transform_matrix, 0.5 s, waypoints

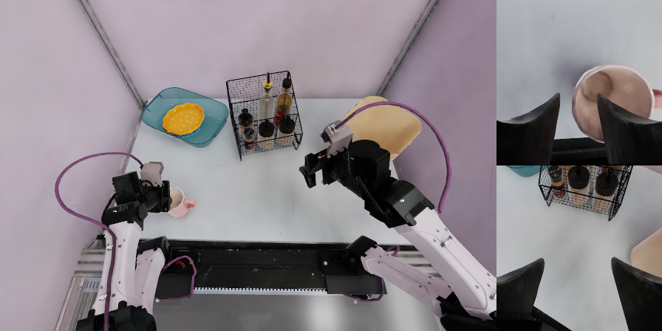R 231 -160 273, 79 43 -43, 48 -88 0, 85. L 193 327 94, 66 -6 -75, -8 -100 1, 45. Camera -124 8 849, 51 3 -86, 1 -100 -3
right matrix: 0.378 0.478 0.793 0.231 0.207 -0.878 0.431 -0.160 0.902 0.001 -0.431 0.273; gripper: 0.085
left matrix: 0.749 -0.079 0.658 0.193 -0.052 -0.997 -0.060 0.327 0.661 0.011 -0.750 0.094; gripper: 0.045

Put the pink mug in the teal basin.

left matrix: 0.742 -0.060 0.667 0.195 -0.049 -0.998 -0.036 0.330 0.668 -0.006 -0.744 0.095; gripper: 0.000
